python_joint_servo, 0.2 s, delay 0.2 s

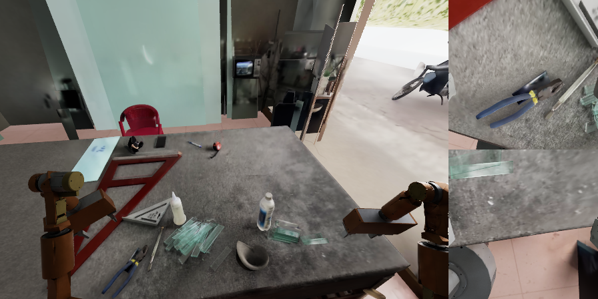R joints 117 -81 -62 -117 15 131 -3, 469 -461 175, 18 0 -98, -2 -100 0, 84. L joints 51 106 -105 -117 14 134 -36, 482 446 184, 19 -2 -98, 61 -78 14, 84. Base. Camera 117 4 785, 81 1 -58, 1 -100 0
right.servo_j([2.037, -1.419, -1.089, -2.035, 0.255, 2.281, -0.048])
right.gripper.move(0.084)
left.servo_j([0.887, 1.846, -1.825, -2.046, 0.248, 2.333, -0.630])
left.gripper.move(0.084)
base.move(0.000, 0.000, 0.000)

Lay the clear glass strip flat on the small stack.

right.servo_j([2.090, -1.531, -1.212, -2.029, 0.114, 2.290, 0.105])
right.gripper.move(0.078)
